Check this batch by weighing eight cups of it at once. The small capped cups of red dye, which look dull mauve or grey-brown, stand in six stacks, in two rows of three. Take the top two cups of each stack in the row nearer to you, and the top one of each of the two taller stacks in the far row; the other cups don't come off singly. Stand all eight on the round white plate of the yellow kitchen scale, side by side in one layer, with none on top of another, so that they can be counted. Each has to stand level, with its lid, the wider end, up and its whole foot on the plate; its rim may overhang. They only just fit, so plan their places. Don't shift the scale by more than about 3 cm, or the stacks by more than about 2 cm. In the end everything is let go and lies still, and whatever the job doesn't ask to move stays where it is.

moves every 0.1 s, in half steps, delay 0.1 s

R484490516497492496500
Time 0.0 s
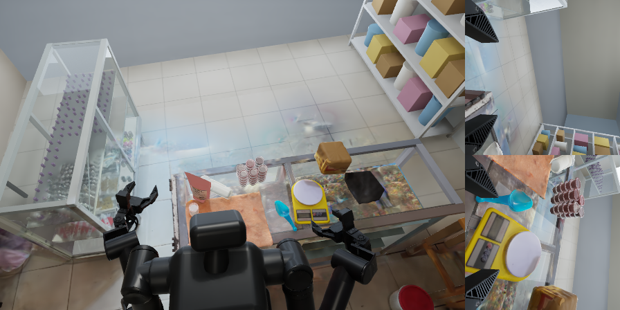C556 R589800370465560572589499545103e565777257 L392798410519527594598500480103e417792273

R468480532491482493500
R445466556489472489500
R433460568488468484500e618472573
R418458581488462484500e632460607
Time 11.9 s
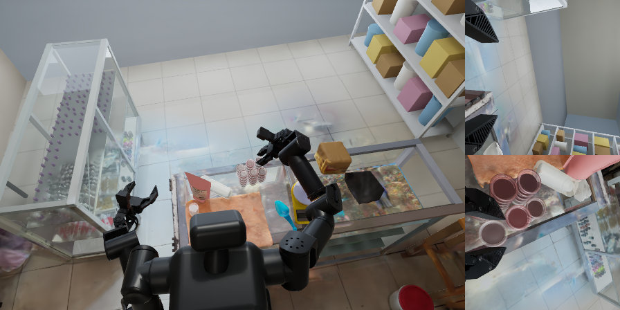C556 R525804444451587511521500598044e577751355 L392798410519527594598500480103e417792273

hold
R498498500500500500506
R500494498
R500486498
R500478500
R520476488500498500500
R537476476502494500500
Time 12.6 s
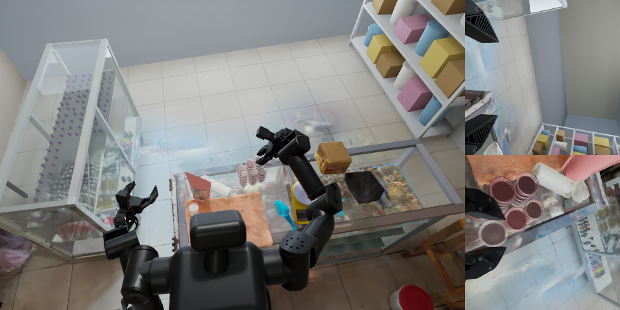C556 R525802443451587510521500598043e579751355 L392798410519527594598500480103e417792273

R561484461500490500500
R571490448500488502500
R588496438500486500500
R599502432500484500500
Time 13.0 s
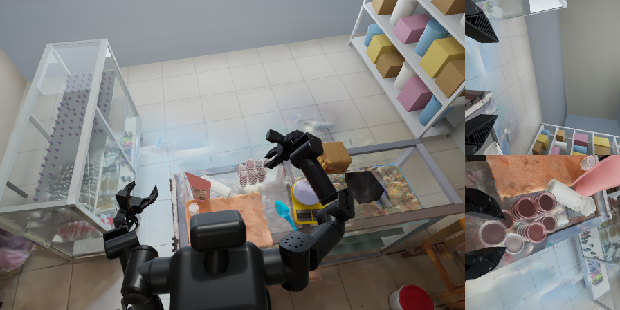C556 R536799435450586507513500599043e588749348 L392798410519527594598500480103e417792273

R606514426500482500500
R611522421498482498500
R613530417498482498500
R615534419498482500500
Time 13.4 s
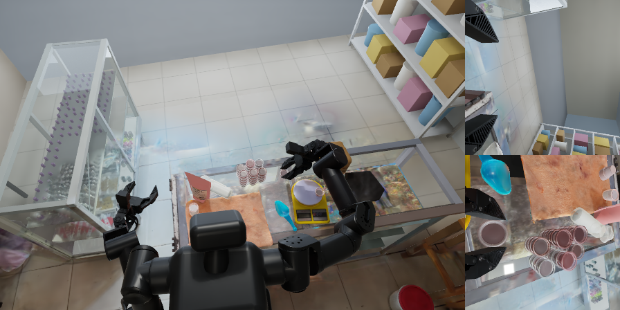C556 R557802420450586500499499600043e600746335 L392798410519527594598500480103e417792273

R612536421496484500500
R606534426498486498500
R593526435498486498500
R586520438498488500500
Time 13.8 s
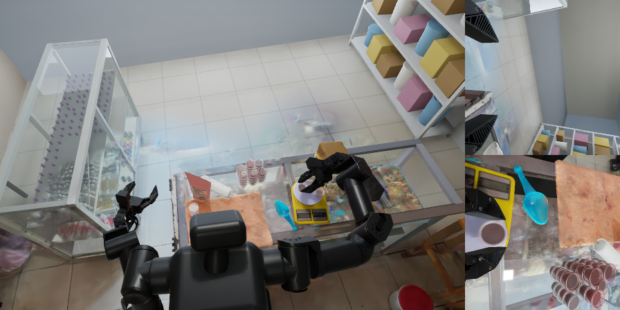C556 R577808405450587493485499599043e607742325 L392798410519527594598500480103e417792273

R566514454500490500500
R557510463498494500500
R528502481
R511498495
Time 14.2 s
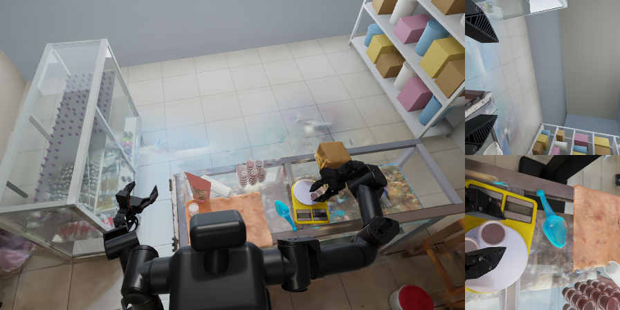C556 R590811396451587489479500598043e608741323 L392798410519527594598500480103e417792273

hold
hold
hold
hold
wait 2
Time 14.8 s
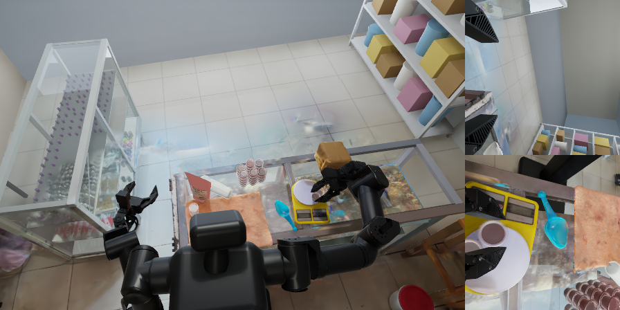C556 R590811396451586489479500598043e608741323 L392798410519527594598500480103e417792273

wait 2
R500510502
R502518502
R502526500
R502530500
R500528502
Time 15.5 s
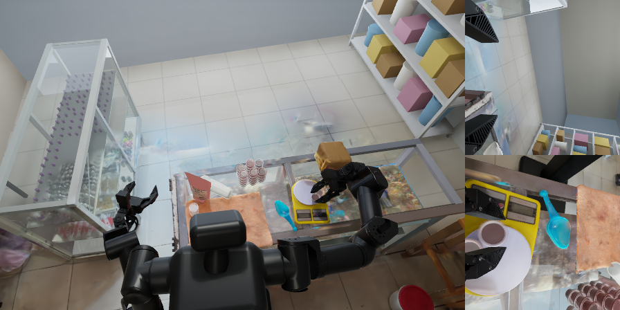C556 R591815396451586489479500598043e607743324 L392798410519527594598500480103e417792273

R500522502
R501514504e497496510
R501512504e499494510
R506508503
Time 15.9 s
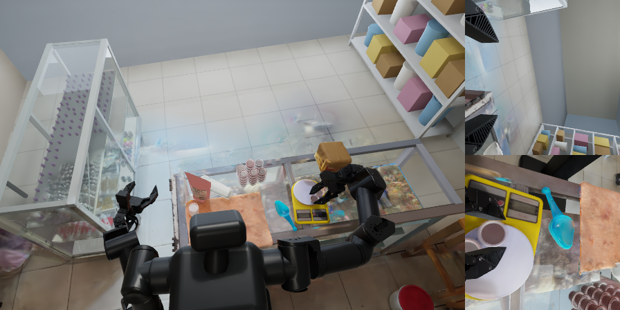C556 R590818396450586489479500598043e606744325 L392798410519527594598500480103e417792273

R505504505
R501504504
hold
hold
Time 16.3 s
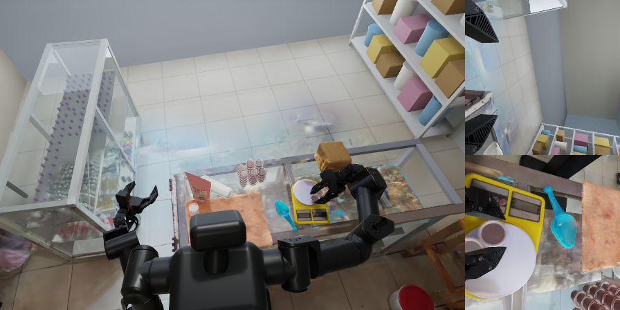C556 R591818397451586489479500598043e606744326 L392798410519527594598500480103e417792273

hold
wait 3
R500502498500500498533
R500500498500500498533
R500496498500500500526
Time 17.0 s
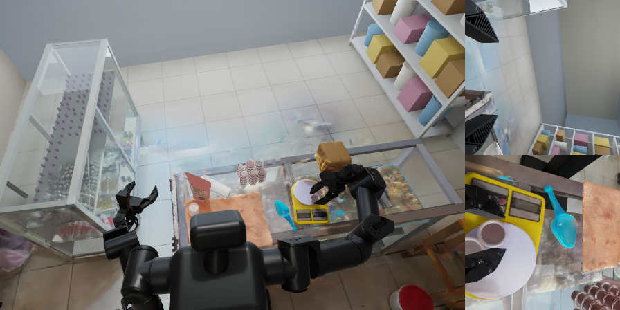C556 R591819397451587489479500598066e606744326 L392798410519527594598500480103e417792273

R500494500500500500510
R500484502
R500476502
R481456510502504500500
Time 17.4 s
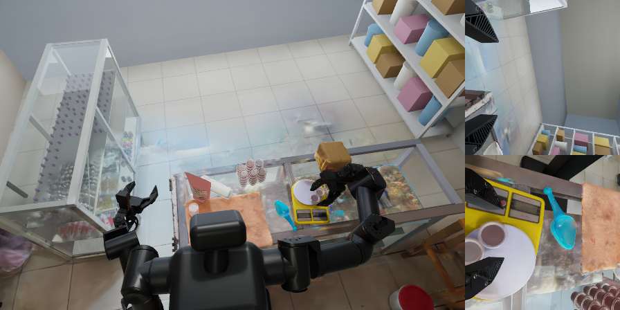C556 R591817396451587489479501598075e607743325 L392798410519527594598500480103e417792273

R460438517502510500500
R435438524502514500500
R420444528500516500500
R403452532500518500500
